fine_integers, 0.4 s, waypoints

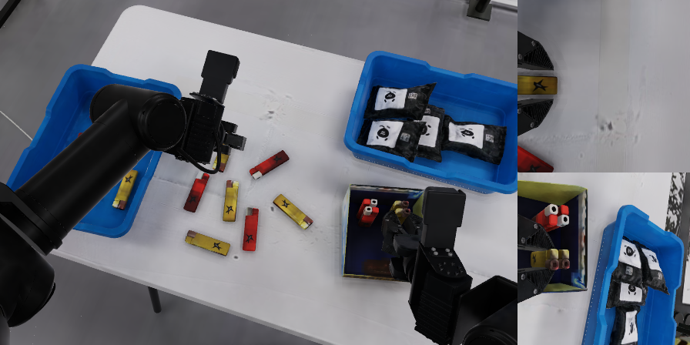R 487 -53 70, 69 17 -70, 24 -97 0, 23. L 565 294 25, 45 2 -89, 3 -100 0, 36. Camera 126 82 874, 42 14 -90, 31 -95 0
48737,-5258,6983,-27949,-3422,-11622,2275,56525,29363,2543,-30473,-420,-7248,3641

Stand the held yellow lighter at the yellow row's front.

48914,-5202,6623,-27945,-3421,-11616,1190,56756,29364,1779,-30521,-421,-7324,3729
